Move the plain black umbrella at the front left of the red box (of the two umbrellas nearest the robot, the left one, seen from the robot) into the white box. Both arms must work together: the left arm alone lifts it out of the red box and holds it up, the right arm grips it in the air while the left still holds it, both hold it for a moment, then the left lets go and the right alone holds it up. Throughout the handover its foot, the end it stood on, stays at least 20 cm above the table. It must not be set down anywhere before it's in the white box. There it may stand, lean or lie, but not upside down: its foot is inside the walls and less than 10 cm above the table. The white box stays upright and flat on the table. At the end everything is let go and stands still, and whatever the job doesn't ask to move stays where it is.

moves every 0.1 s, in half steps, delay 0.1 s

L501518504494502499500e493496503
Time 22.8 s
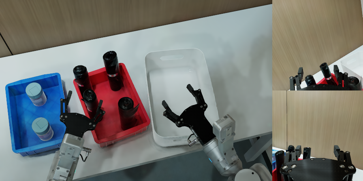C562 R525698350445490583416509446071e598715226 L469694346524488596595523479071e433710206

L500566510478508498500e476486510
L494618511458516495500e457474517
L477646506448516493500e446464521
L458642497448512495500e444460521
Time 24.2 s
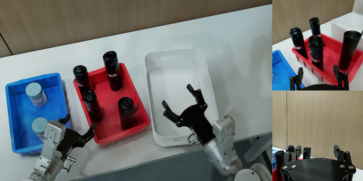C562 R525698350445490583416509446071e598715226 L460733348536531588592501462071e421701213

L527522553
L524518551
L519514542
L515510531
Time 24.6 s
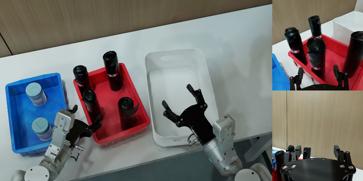C562 R525698350445490583416509446071e598715226 L465738358537531588592501461071e427701222

L512508526
L512506522
L511504518
L509502516
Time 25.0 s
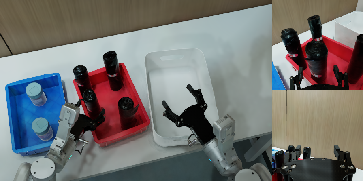C562 R525698350445490583416509446071e598715226 L467740362537531588592501461071e431701227

L508502514
L508502514
L508504514
L506502511
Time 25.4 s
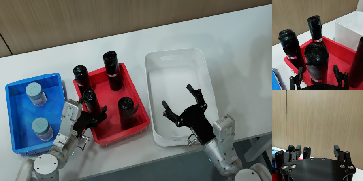C562 R525698350445490583416509446071e598715226 L468741364537531588592501461071e433700229

L505500505500500498460
L502500502500500498460
L502500500498500500460
L502498500498500500474
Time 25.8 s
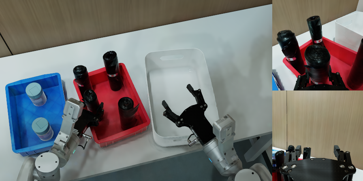C562 R525698350445490583416509446071e598715226 L468741365537531588592500461034e433700230

L500498500500500500481
L500498502500500500482
L500498502500500500482
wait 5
R489490502496498497500 L500476500
R479478503491496494500 L500452500
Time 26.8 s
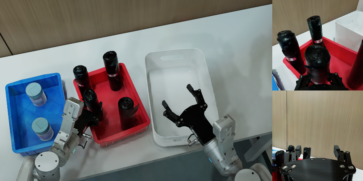C562 R524699351445492583417509446071e598715227 L469739365537532587592500461033e432700230

R465458502487492492500 L498430502
R459450503486490489500 L498422500
R454438506486490489500 L498408502
R450438506484488489500 L496400501
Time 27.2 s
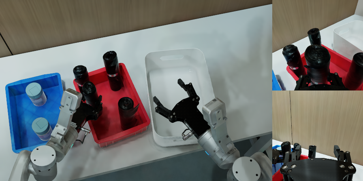C562 R516691352440508580421507440071e596713236 L469725365537532587592499461033e429698229

R448434505483488491500 L497394504
R450434506484490489500 L500392502
R448434505484488489500 L514394500
R448434507484488489500 L528396501504502501490
